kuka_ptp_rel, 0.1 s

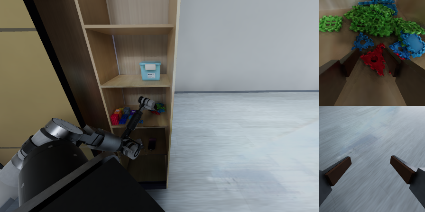R joints 111 -76 -85 -78 17 52 -8, 703 -486 -211, 75 -1 -66, -2 -100 0, 74. L joints -124 -81 85 -91 5 83 -19, 786 695 22, 65 25 -72, 43 -90 7, 43. Torso joints 494. Base. Head 40 29. Camera 113 35 584, 67 57 -48, 64 -77 -1

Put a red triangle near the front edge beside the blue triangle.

L: PTP_REL {A1 0.05, A2 0.00, A3 -0.08, A4 -0.07, A5 -0.04, A6 -0.05, A7 0.00}
L: GRIP(25.3)
